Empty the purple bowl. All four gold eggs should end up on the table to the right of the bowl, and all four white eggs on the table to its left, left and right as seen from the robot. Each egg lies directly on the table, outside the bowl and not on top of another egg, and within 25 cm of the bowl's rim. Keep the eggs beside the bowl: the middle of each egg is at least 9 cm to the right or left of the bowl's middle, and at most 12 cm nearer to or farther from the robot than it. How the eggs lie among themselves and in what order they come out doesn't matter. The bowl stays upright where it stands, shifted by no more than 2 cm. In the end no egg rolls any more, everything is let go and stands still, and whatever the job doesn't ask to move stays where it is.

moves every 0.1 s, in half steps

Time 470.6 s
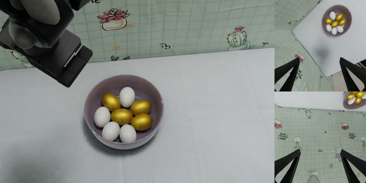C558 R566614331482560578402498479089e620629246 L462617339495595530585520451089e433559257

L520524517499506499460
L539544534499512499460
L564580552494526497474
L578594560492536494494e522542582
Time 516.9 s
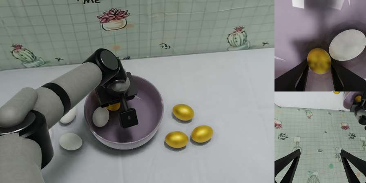C558 R566614331482560578402498479089e620629246 L480707374477596516409485460046e457611299

hold
L506482497
L509464494
L526432489501496499490
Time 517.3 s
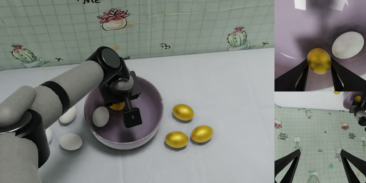C558 R566614331482560578402498479089e620629246 L483704373479597516408487462046e456610299

L530412488501488499490
L560414481503478494490
L585426476503468492490
L606456466502462490490
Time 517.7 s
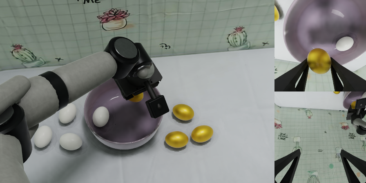C558 R566614331482560578402498479089e620629246 L498687369482597514417493445046e453602298

L616474467502460487490e538494516
L628494465503458486490e553506520
L632500469507458485490
L635514469507458485490
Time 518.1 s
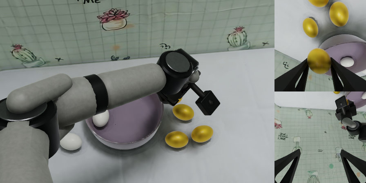C558 R566614331482560578402498479089e620629246 L522685364488598516438505422046e463605301

L635530463504458484490
L631542465506464486490
L623548469507466487490
L605552476507472490490e605544496
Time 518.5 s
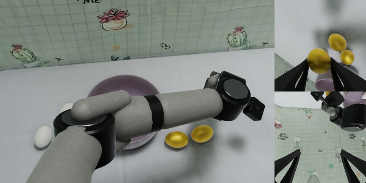C558 R566614331482560578402498479089e620629246 L546693359492598518462514409046e481616303

L591554476504480493490e598536488
L562552484501488496490
L541552488500494497490
L520542492
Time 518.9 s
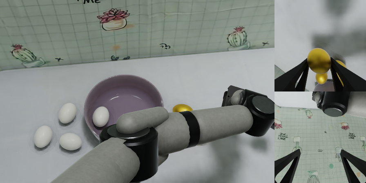C558 R566614331482560578402498479089e620629246 L558703356494598519470517406046e496622300

L506534494
L500518497500500500516
L501506496500502500516
L501500499500502500512
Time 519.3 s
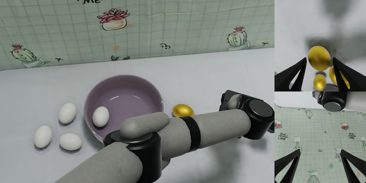C558 R566614331482560578402498479089e620629246 L557707356493598519471516406059e497624299

hold
hold
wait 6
L501488496
L502476493
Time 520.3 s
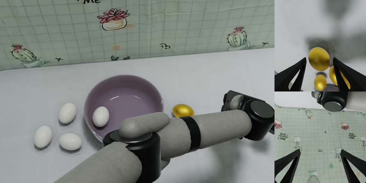C558 R566614331482560578402498479089e620629246 L559705356495598520469517407060e496623300

L496452493501498501507
L486438491500496503507
L443446499499494504500
L401458507497490506500
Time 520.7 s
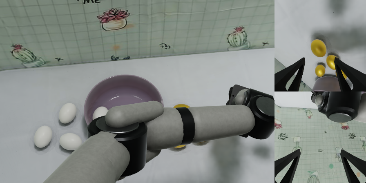C558 R566614331482560578402498479089e620629246 L556694353495598520467517407066e489618302

L360472520493480510500
L351476522493476513500
L357476519493476510500
L363476514491478508500e427448493
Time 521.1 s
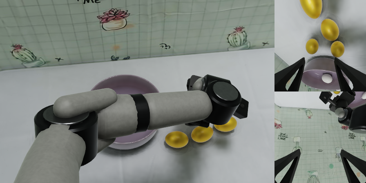C558 R566614331482560578402498479089e620629246 L529690355487598513479510403066e472611303

L360478517493478510500e435444491
L358476524494478511500
L365480520493480510500
L367484513491480508500
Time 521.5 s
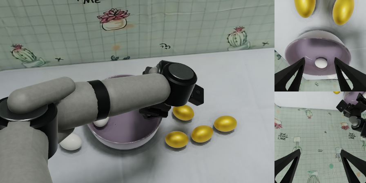C558 R566614331482560578402498479089e620629246 L505687358480598506491505401066e461603300

L371484514491482506500
L374488514493484504500
L402498512496486504500
L426506508497490503500e482486490
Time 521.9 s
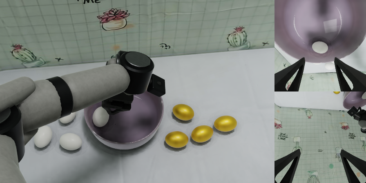C558 R566614331482560578402498479089e620629246 L481686361476597500501500400066e451599296

L463504502497494500500e494488494
L487496504
L496494504
L496496504
L499496504
L499496504
L496498504
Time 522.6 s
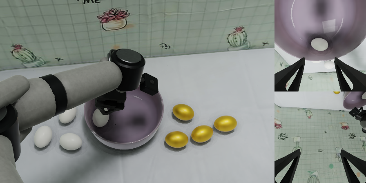C558 R566614331482560578402498479089e620629246 L478686361476597498503499400066e450598296

hold
hold
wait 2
L503524506490512501500
L504546510479522501500
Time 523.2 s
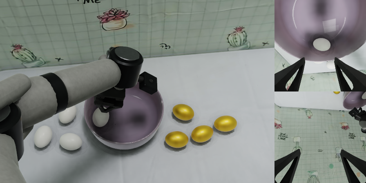C558 R566614331482560578402498479089e620629246 L478688363476597497498496400066e451599296

L501558501477520503500
L500564489480516500500
L497556486489510500500
L492550486494502500500
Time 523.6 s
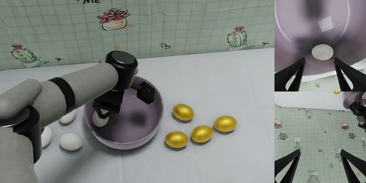C558 R566614331482560578402498479089e620629246 L477698363475596490489487402066e455604298

L493542490
L494538491
L497528494
L500524494
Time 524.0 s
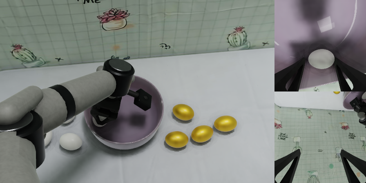C558 R566614331482560578402498479089e620629246 L475704362475596489489486402066e455608298

L501514496499502501486
L503510497499502501486
L503506497500502500493
L501506496500500500493
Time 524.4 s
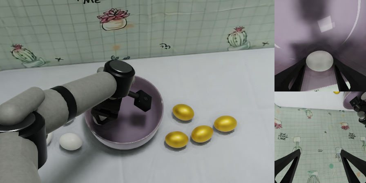C558 R566614331482560578402498479089e620629246 L475705362475596489489486402059e456608298

L501506496500500500493
L501506496
L501506496
L500506497499500501504
L501504496500500500490
L503504494
L500504494497500500504
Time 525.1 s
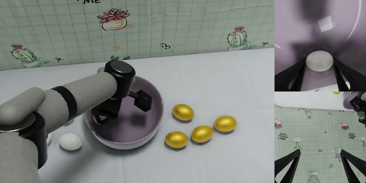C558 R566614331482560578402498479089e620629246 L475705362474596490488486402059e456608298

L501504496
L500504494
L506486497499500499490
L511466500
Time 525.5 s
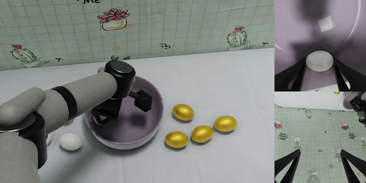C558 R566614331482560578402498479089e620629246 L476705362475596489488486402059e455607298

L513426507
L508390520504496499490
L459382532509494497490
L418394533511492494490
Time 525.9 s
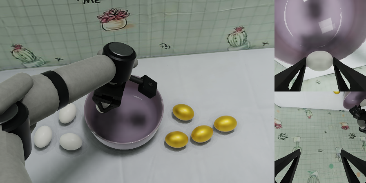C558 R566614331482560578402498479089e620629246 L478690363478597491487487402059e453599297

L374450523510490493490
L357496519510490493490
L367532513510492490490e461508474
L374552506509492492490e471520481
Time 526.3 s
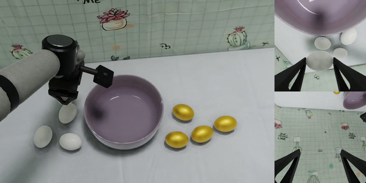C558 R566614331482560578402498479089e620629246 L450689367485599497492495400059e442597290

L395552507507494493490
L415556505506496494490
L441550508506498497490
L463548505
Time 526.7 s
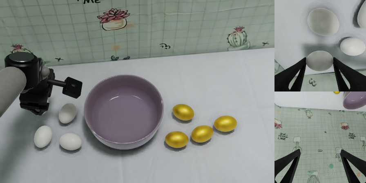C558 R566614331482560578402498479089e620629246 L433701367487599499496498400059e439604289

L489534508
L504522510
L506504511501502499517
L503496509501500499517
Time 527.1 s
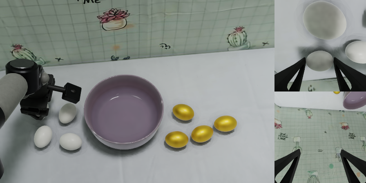C558 R566614331482560578402498479089e620629246 L432706367487599499495498400068e441608291

L501494507501500499512
L500492508
L500490508
L498490507
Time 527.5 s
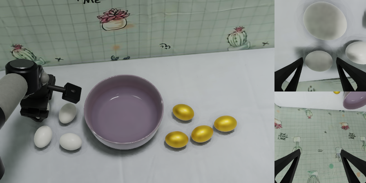C558 R566614331482560578402498479089e620629246 L432707367488599499495498400074e441608291

L500490506
L499494504
L499494504
L500496503
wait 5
L501488499
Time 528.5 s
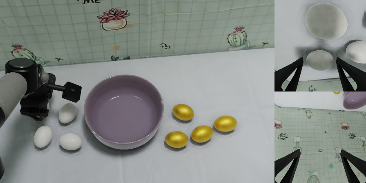C558 R566614331482560578402498479089e620629246 L433706368488599499495499400074e441608291

L503474500
L507450502
L503436497
L516422502
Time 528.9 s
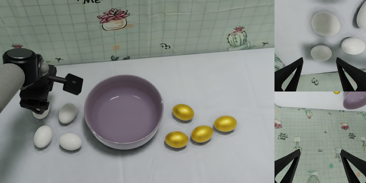C558 R566614331482560578402498479089e620629246 L435698369489599500494500400074e439603289

L530412507
L541430510
L539452509
L523484500
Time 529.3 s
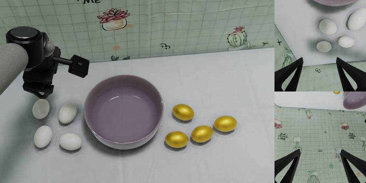C558 R566614331482560578402498479089e620629246 L441682371488599502495501400074e439594288

L513500496
L503506494
L502506493
L502506493
L501504496
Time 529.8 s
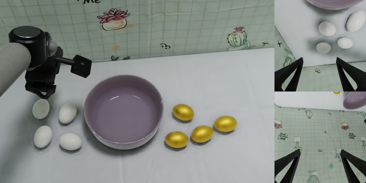C558 R566614331482560578402498479089e620629246 L441682371488599501495500400074e439594288

hold
hold
hold
hold
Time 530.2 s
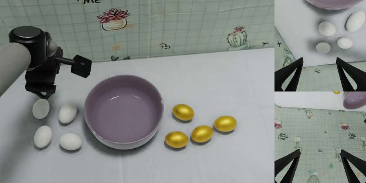C558 R566614331482560578402498479089e620629246 L441682371488599501495500400074e439594288

hold
hold
hold
hold
